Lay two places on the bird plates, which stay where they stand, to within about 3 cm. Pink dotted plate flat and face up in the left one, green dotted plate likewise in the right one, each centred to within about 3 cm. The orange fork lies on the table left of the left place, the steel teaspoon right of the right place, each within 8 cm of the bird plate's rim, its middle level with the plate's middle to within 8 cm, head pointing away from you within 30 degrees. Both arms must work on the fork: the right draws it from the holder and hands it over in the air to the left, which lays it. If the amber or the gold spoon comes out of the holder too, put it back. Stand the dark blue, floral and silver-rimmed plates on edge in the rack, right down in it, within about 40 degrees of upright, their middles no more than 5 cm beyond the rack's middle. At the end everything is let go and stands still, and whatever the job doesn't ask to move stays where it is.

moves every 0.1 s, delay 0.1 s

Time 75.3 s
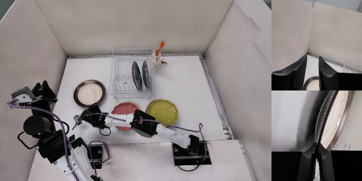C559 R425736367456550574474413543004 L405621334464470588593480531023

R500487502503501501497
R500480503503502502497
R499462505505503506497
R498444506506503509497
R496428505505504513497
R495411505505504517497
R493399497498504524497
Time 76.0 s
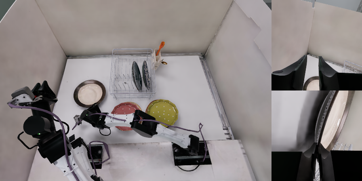C559 R425736367456551574474414543004 L405621334464471588593480531023

R490388491491504531497
R485377481483504540497
R482369475477505547497
R480366470473505550497
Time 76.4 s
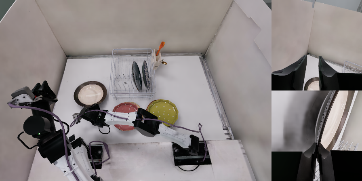C559 R427729363455558568482419556004 L405621334464471588593480531023

R480367466471504551497
R483371464469503550497
R485376462468503549497
R489378461467503547497
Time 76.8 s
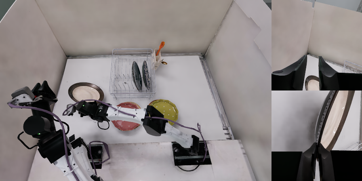C559 R424710354441560554509439579004 L405621334464471588593480531023

R493379461466503546497
R498377460465502544497
R503375458464502542497
R510374459462502540497
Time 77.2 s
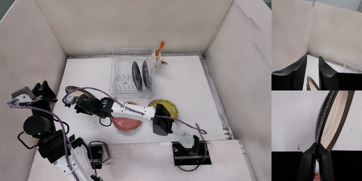C559 R423695342429560537527474593004 L405621334464471588593480531023

R517375461461502538497
R524376469461503537497
R530377475461504536497
R540383494465507533497
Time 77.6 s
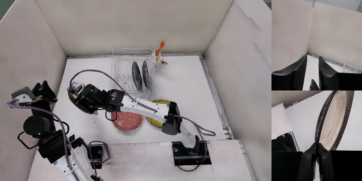C559 R428675333419555521536517592004 L405621334464470588593480531023

R547390510468509531497
R549401531478512529497
R551412544485514526497
R550426552492514523497
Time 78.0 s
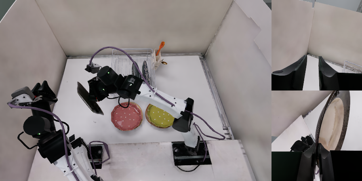C559 R442658341415549520545548575004 L405621334464470588593480531023

R548435553496514520497
R547440552500513519497
R546439550503512519497
R544443548504511518497
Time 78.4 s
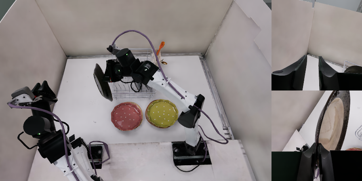C559 R457653364419547535558556559004 L405621334464470588593480531023

R542445546505511517497
R535455537504508515497
R526465530504506513497
R515474519504502511497
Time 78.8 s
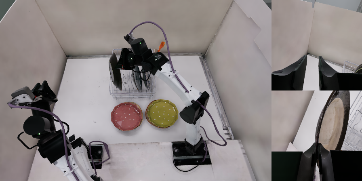C559 R472654383427549548568558545004 L405621334464470588593480531023

R506483514503500510497
R499485507503498509497
R495485504503497509497
R491479501504496510497
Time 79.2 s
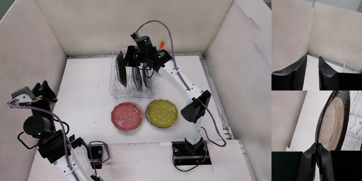C559 R478657388431552551572558539004 L405621334464470588593480531023

R491475501505496511497
R491474501505496511497
R491473500506495511497
R491473500506495512497
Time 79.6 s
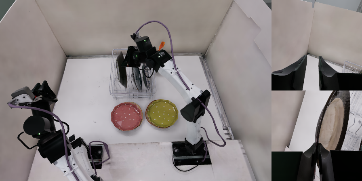C559 R478658389432553550572558538004 L405621334464470588593480531023

R490473500506495512497
R490473500506496511497
R491470500507497510497
R492469501508497510497
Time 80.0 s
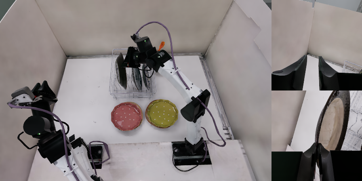C559 R477659388429552548570560538004 L405621334464470588593480531023

R494471502508498508497
R496475502508499506497
R499479502507500505497
R501483501505501503497
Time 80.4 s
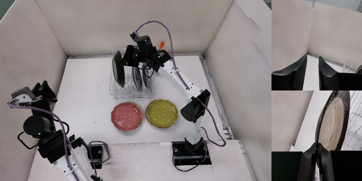C559 R475655389425547547566563542004 L405621334464470588593480531023

R502487499504501502497
R503491499
R502497499
R501502501
